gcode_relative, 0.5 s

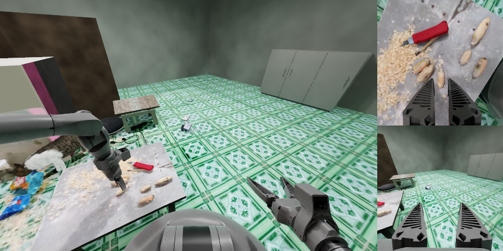R 343 -271 239, 93 0 -37, 0 -100 0, 119. L 435 380 58, 5 2 -100, -58 -81 -4, 45. Base. Camera 37 27 689, 84 0 -54, 0 -100 0

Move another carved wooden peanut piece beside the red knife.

T2 G91 G1 X1.2 Y-1.9 Z-26.3 A-0.3 B0.1 C0.1 S45.6
